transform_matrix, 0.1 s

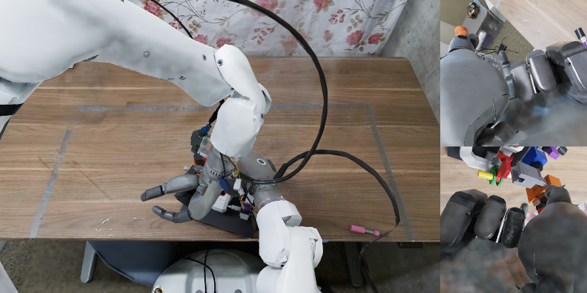R 395 -5 197, 26 46 -85, -90 44 -3, 37, tips -53 -130 240, -52 -176 240, -18 -133 140, 0 -134 138, 15 -145 126. L 291 133 275, 17 94 -29, -5 -29 -96, 38, tips -64 140 220, -65 188 220, -27 150 121, -12 153 121, 8 162 108. Camera 32 1 866, 55 -1 -84, -1 -100 0
right matrix: -0.355 -0.899 0.256 0.395 -0.772 0.436 0.462 -0.005 -0.527 -0.034 -0.849 0.197; gripper: 0.037; thumb: -0.053 -0.130 0.240; index: -0.052 -0.176 0.240; middle: -0.018 -0.133 0.140; ring: 0.000 -0.134 0.138; little: 0.015 -0.145 0.126
left matrix: 0.985 -0.047 0.166 0.291 -0.173 -0.286 0.943 0.133 0.003 -0.957 -0.289 0.275; gripper: 0.038; thumb: -0.064 0.140 0.220; index: -0.065 0.188 0.220; middle: -0.027 0.150 0.121; ring: -0.012 0.153 0.121; little: 0.008 0.162 0.108

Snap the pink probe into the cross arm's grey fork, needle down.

right matrix: -0.349 -0.902 0.254 0.392 -0.770 0.430 0.472 -0.005 -0.535 -0.030 -0.844 0.208; gripper: 0.039; index: -0.051 -0.175 0.240
left matrix: 0.985 -0.047 0.165 0.291 -0.172 -0.286 0.943 0.133 0.003 -0.957 -0.289 0.275; gripper: 0.041; thumb: -0.065 0.140 0.220; index: -0.064 0.187 0.220
